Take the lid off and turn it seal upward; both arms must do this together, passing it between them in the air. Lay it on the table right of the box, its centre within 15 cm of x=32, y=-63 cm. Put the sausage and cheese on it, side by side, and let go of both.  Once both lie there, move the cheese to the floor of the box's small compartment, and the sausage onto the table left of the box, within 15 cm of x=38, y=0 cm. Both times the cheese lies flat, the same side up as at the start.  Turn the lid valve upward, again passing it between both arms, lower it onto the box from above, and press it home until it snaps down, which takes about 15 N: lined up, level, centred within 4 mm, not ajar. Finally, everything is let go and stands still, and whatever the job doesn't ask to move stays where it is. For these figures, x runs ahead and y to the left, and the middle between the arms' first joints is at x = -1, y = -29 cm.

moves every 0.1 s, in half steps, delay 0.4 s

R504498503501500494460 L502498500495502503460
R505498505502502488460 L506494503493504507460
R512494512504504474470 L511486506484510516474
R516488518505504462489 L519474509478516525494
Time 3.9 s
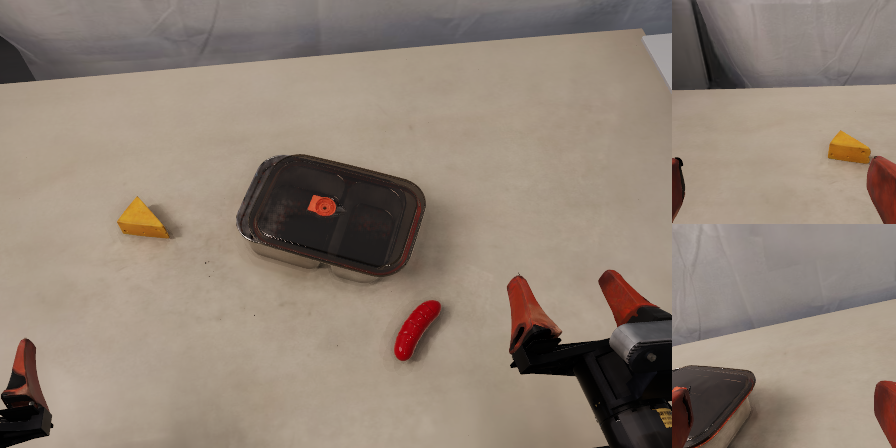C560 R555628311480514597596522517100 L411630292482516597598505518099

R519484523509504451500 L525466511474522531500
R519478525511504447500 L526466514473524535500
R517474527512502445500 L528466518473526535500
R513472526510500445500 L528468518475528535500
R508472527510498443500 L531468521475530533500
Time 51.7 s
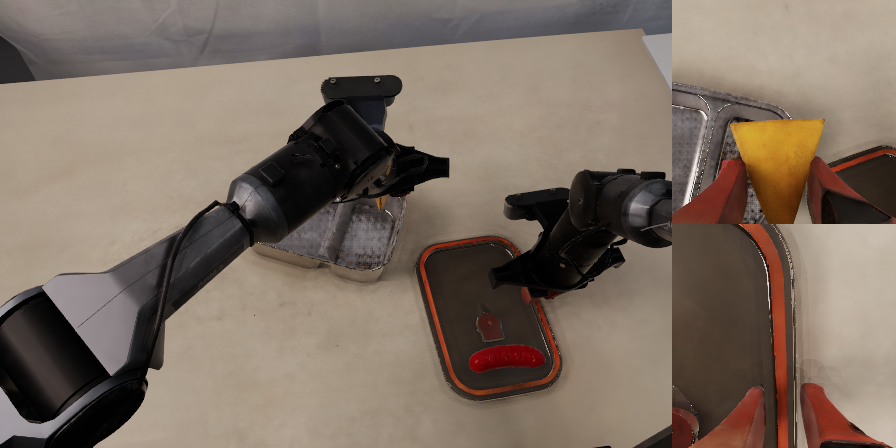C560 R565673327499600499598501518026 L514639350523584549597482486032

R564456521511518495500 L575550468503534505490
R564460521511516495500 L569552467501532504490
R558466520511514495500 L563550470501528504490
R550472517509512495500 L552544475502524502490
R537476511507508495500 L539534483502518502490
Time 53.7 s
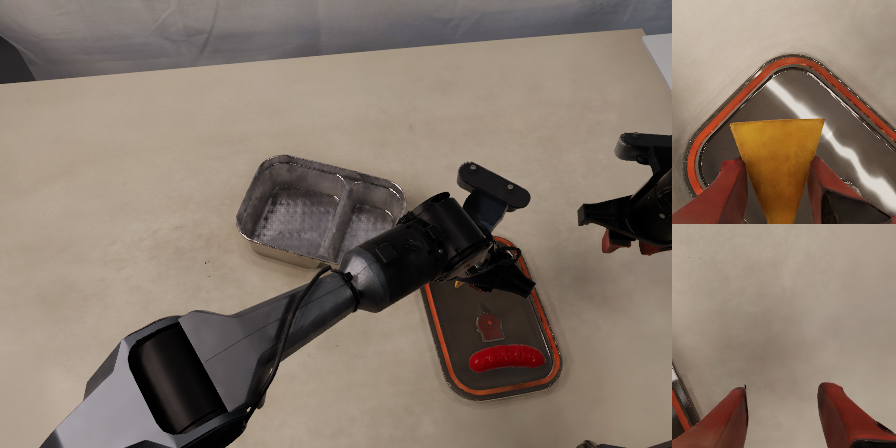C560 R589656336503599512599498489040 L543659333534588534580492440032

L501510504
L501510504
L501510504
L501510504
L501510504
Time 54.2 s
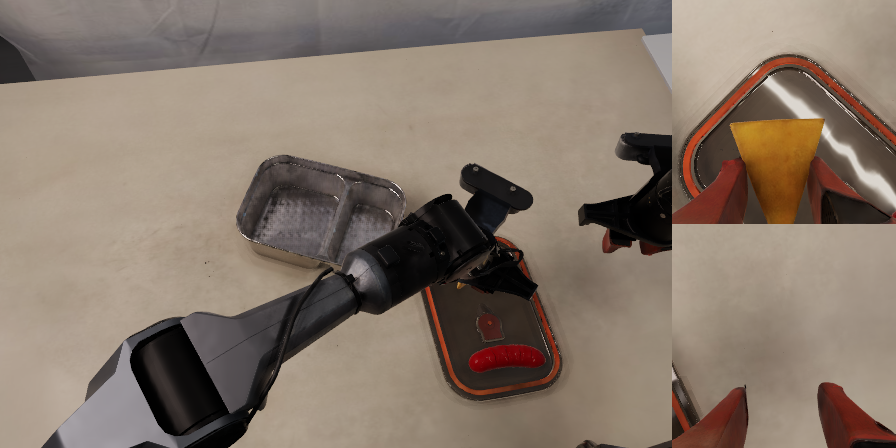C560 R589656336503599512599498489040 L543659332534588534579492439032

L501508504
L501506504
L500504502
hold
hold
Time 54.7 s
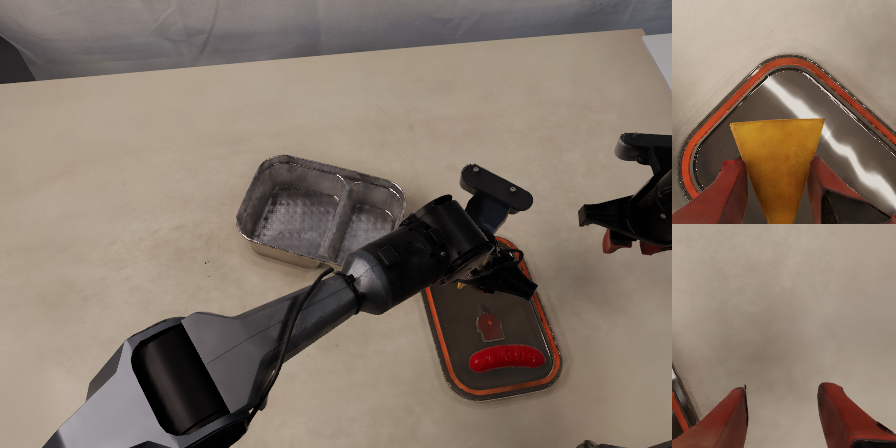C560 R589656336504599512599498490040 L543660332534588534579492439032

hold
hold
hold
hold
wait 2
L500516502
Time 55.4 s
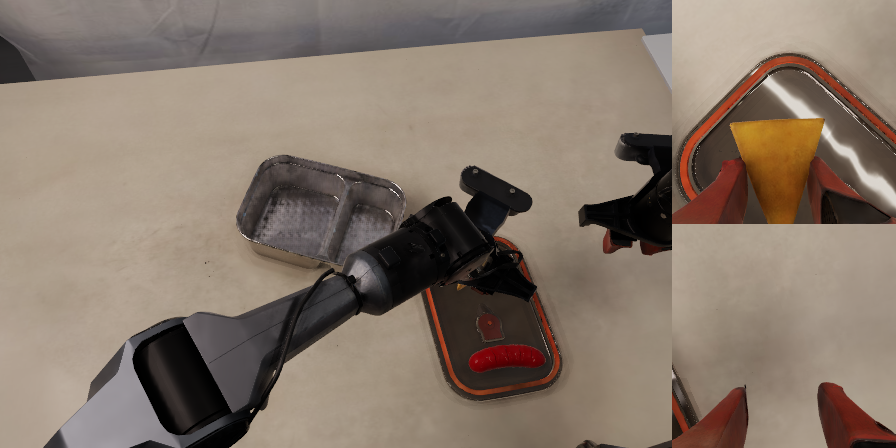C560 R589656336504599512599497490040 L543661332534588534579492439032

L500532500
L500550500
L500560500
L502552500
L502542500
L502522498498500500525
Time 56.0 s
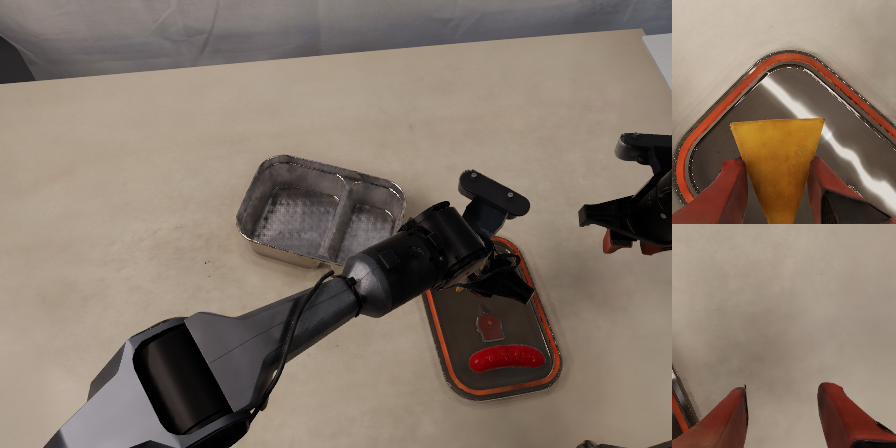C560 R589656336504599512599497490040 L543663332535587534579492439032

L502510498500500500526
L502504498500500500521
L500504498
L495492491
L488478486
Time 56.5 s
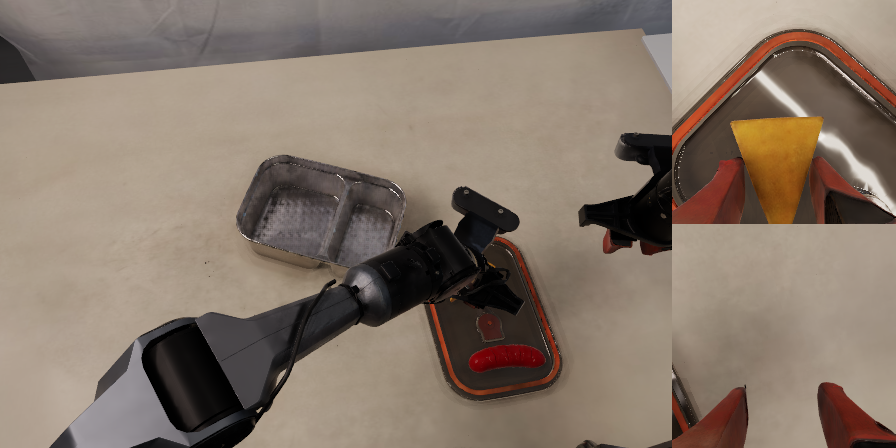C560 R589656336504599512599497490040 L543671332535587534579492439044

L483454473500504502500
L483434463500510500500
L488438454502520502491
L493452447501530506491
L503474438501540510495
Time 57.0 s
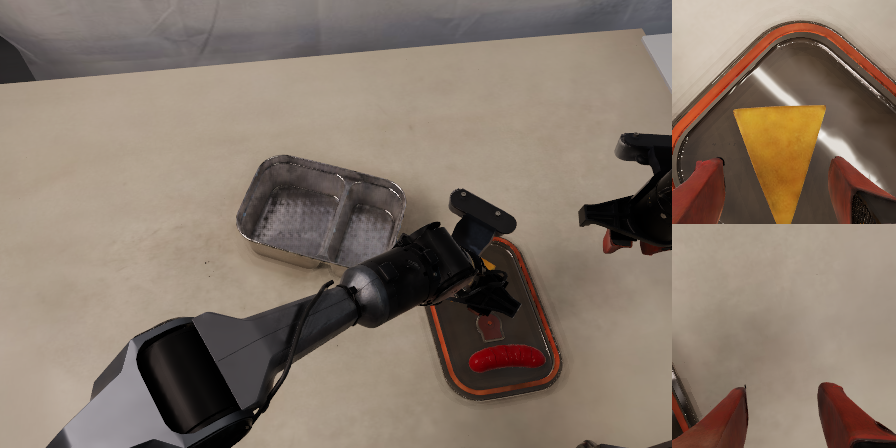C560 R589656336504599512599497490040 L542671331534588533579493439056

L509486433500546512500
L512492431500548512500
L512492431500548512500
L511492433500548512500
L509492439500544512500
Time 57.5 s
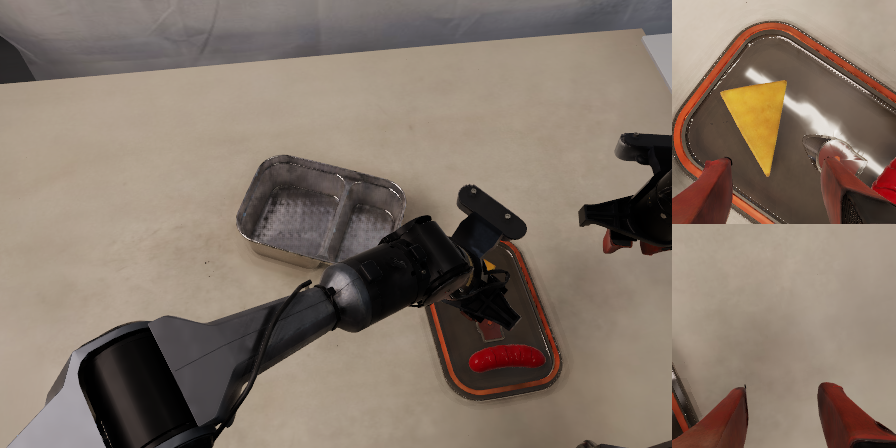C560 R589656336504599512599497490040 L540660324537588530568496426048

L507492450499534510500
L506490458499528506500
L507486465499524504500
L509486467499522504500
L506486473497518504500
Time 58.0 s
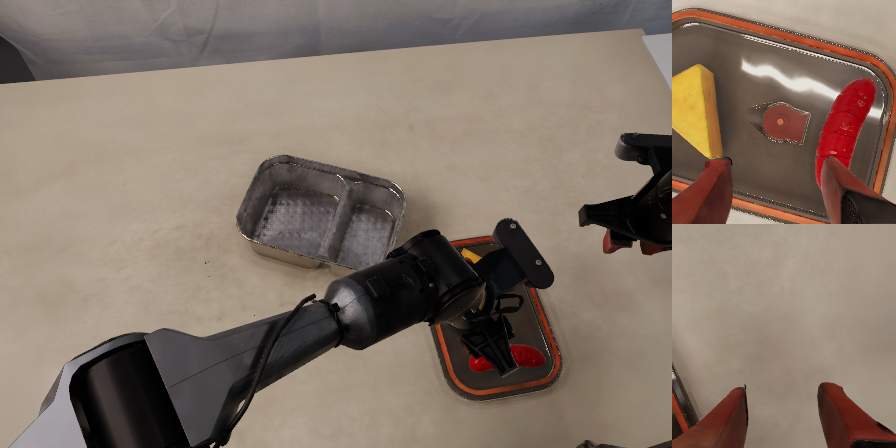C560 R589656336504599512599497490040 L542660313538590519541502409048

L508486475498516502500
L508488473498516502500
L508490473498514502500
L508490475498512502500
L505490478498510502500
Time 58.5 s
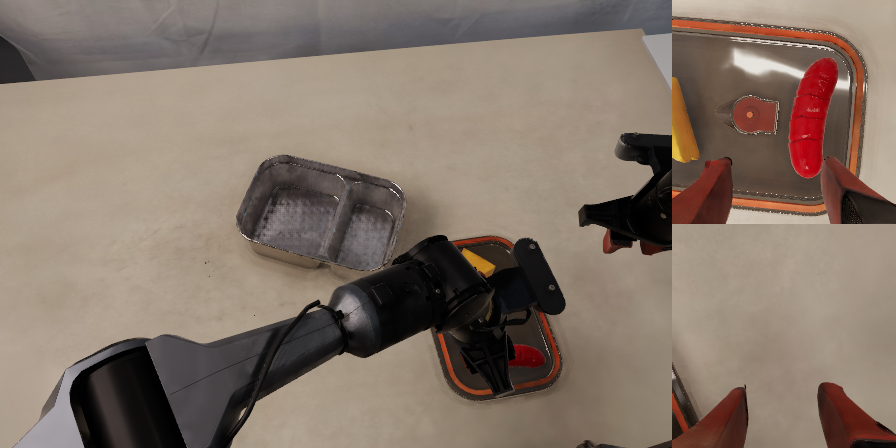C560 R589656336504599512599497490040 L543659308537592514527503404048

L504490482498508502500
L504492486
L504492488
L504494488
L504494488
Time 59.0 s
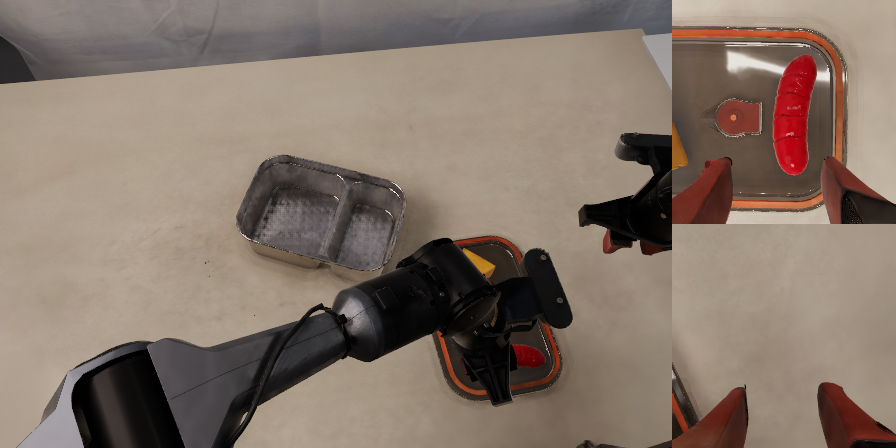C560 R589656336504599512599497490040 L544659306537592511519504402048

L504494488
L504494488
L503496490
L503496490
L503496492
L501498492
L501498492
L501500492
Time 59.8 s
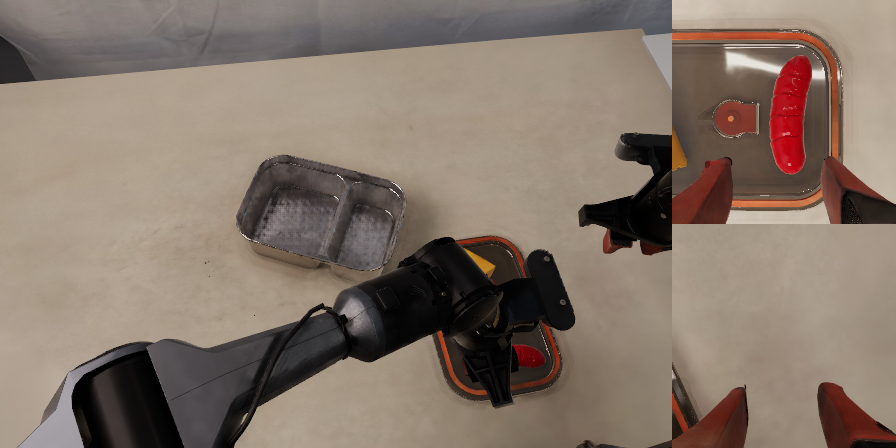C560 R589656336504599512599497490040 L544658305537592510518504402048

L501500492
L501498492
L501500494
L501500492
L501498494
L501500494
L501500494
L509512495498504498500
L517526496498506498500
L533552498499512496500
L542572504501514494500
L538560503501512494500
L534552503501508494500
L534546503499506494500
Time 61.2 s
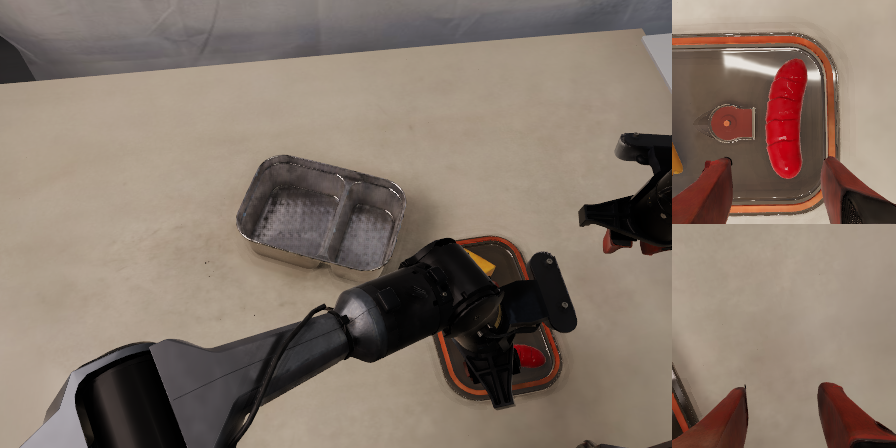C560 R589656336504599512599497490040 L545659305538592509516503401048

L532536502501504494500
L524530499
L514516498500500498460
L510504497498500498460
L508500499498500498466
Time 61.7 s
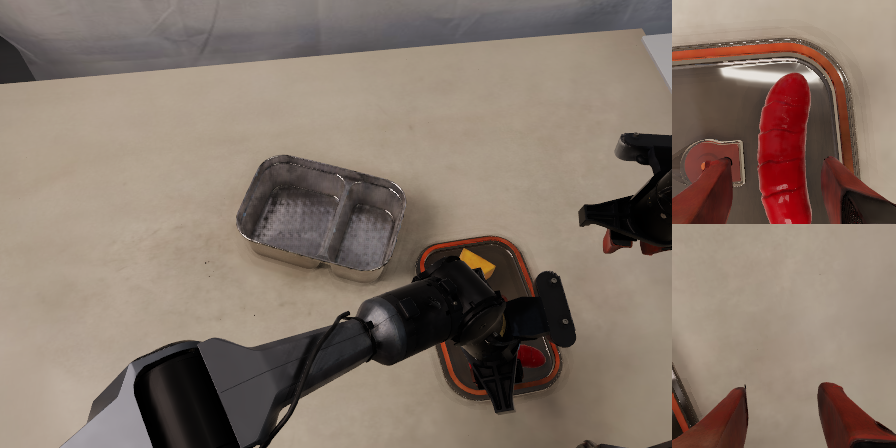C560 R589656336504599512599497490040 L551672306541591507509503400048

L506500499500500498473
L505502497498500500474
L505502497498500500474
L497488495
L489474492
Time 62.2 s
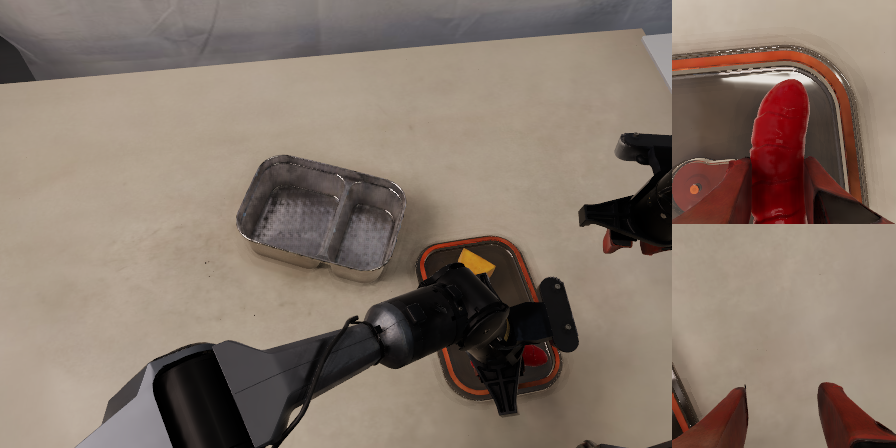C560 R589656336504599512599497490040 L553674306541591507508503400026

L475450494
L464428497
L462426501500500498490
L455430518500498498490
L451438532502496498490
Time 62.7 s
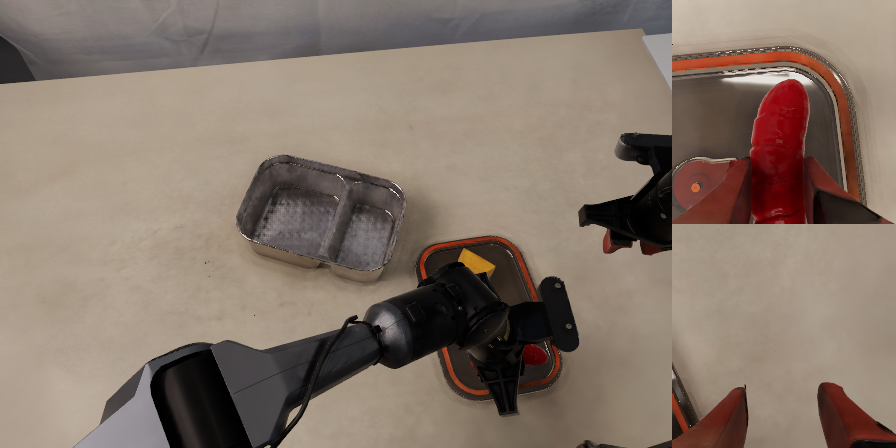C560 R589656336504599512599497490040 L552673305541591507508504400026

L450446538
R490500499502502500514 L447454547502496498490
R480500497502506500514 L446460553503496496490
R471500494500508500507 L443462559503496496490
R475504494500508500500 L460472543
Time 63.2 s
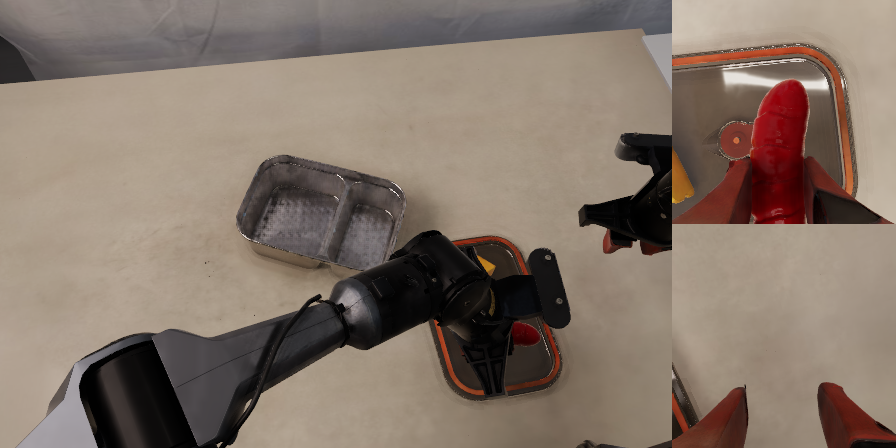C560 R589656336504599512599497490040 L545659308543590509509505401026

R457504492500512500500 L458474543503496496490
R437504487500518502500 L452476542503496496490
R421502487502524502500 L443472551505496497490
R443502490502518502500 L458476543505496497490
R439502490502520502500 L456476544505496497490
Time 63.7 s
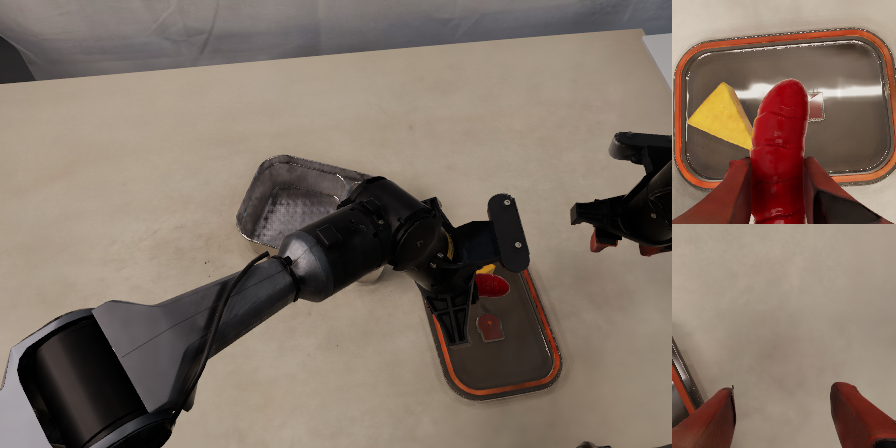C560 R586655336504599512599497486053 L536651320545588513512508401026

R431502488502522500500 L449476545505496497490
R415502484502528500500 L438476552505494497490
R437502487502522502500 L452480540505494497490
R459504488500516502500 L450482538504494499490
R471504490500510500500 L444484539504496499490
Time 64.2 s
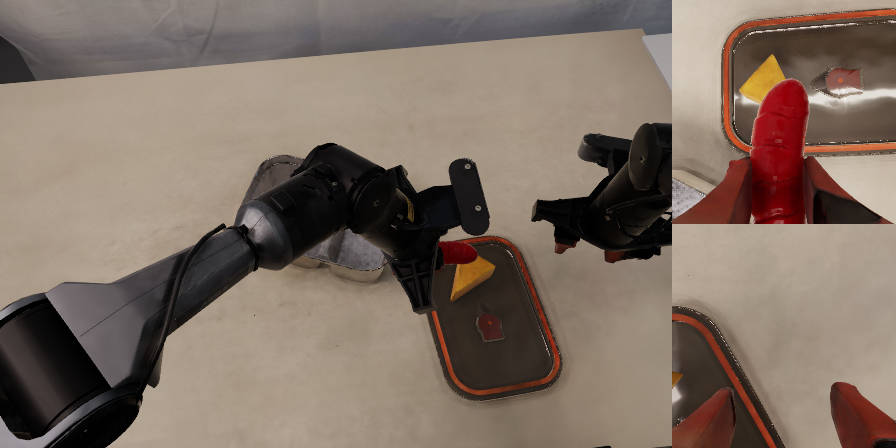C560 R574655334505599512597498474053 L527647328546588516514511402026

R471504488498510500500 L433482545504494499490
R477504489498506500500 L446486537502496498490
R477504489498506500500 L445488535502494498490
R475504489498508500500 L439490532
R471504488498508500500 L426492536502494498490
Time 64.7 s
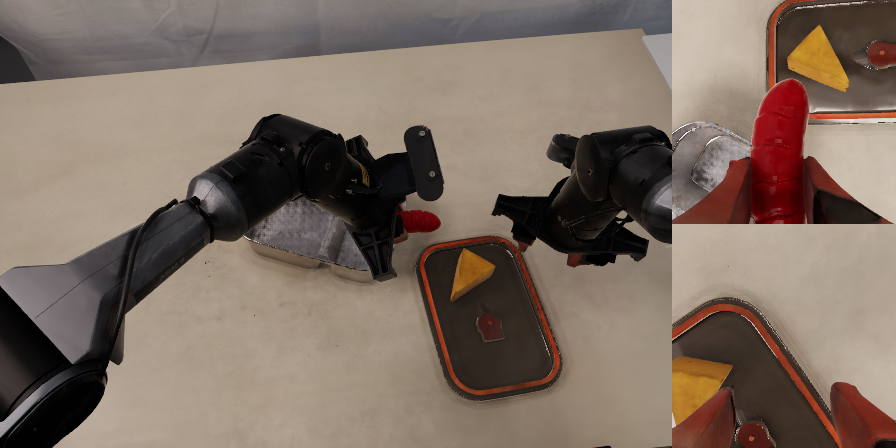C560 R563654333507599514593499462053 L515644337545587520517514402026

R479504489498506500500 L444492529
R479504491500506500500 L442494524502494500490
R477502491500508500500 L438496526
R471502490500510500500 L425498530502494500490
R479502491498506500500 L440498524
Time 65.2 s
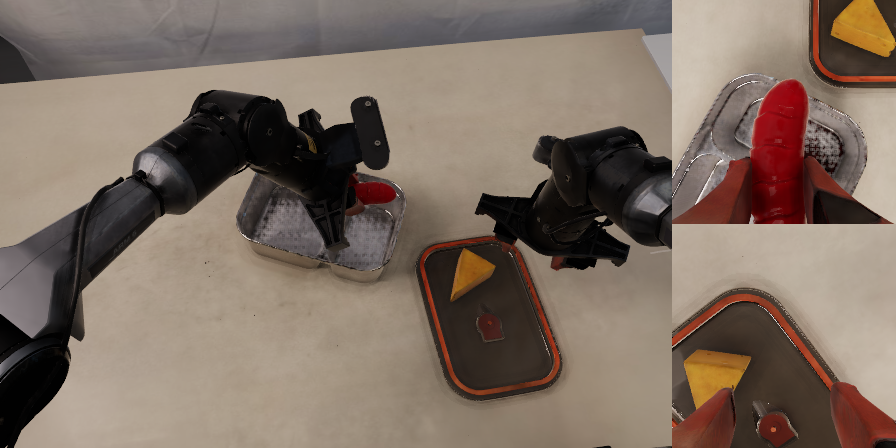C560 R559654333507599514591499458053 L502642346545586524521516403026

R481502491498506500500 L439500520502494500490
R481502493500506500500 L435504519500494500490
R478502495500508500500 L422506522500494500490
R482500496 L439504520
R482500498 L438506514500494500490
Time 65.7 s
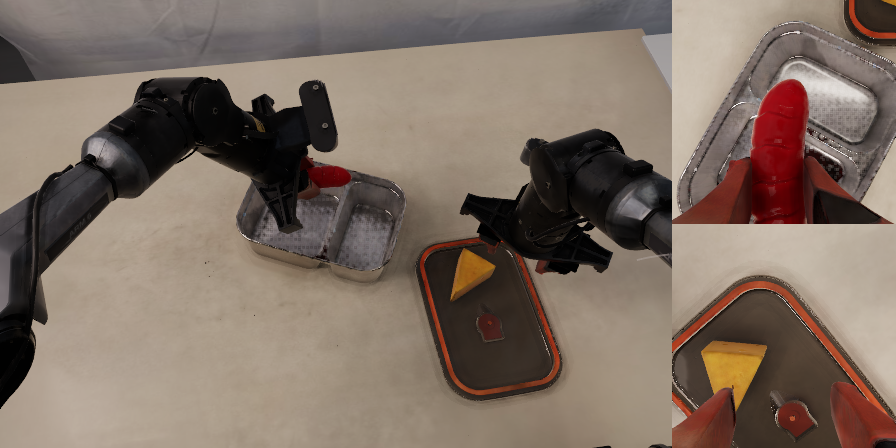C560 R554654331507599513589500453053 L490643351543587526524518404026

R480500497500504500500 L434510511500494500490
R478500497500506500500 L422514511498492500490
R484502496 L440508512500494500490
R484502496498506500500 L438510508498494500490
R480504495 L435514503498494500490
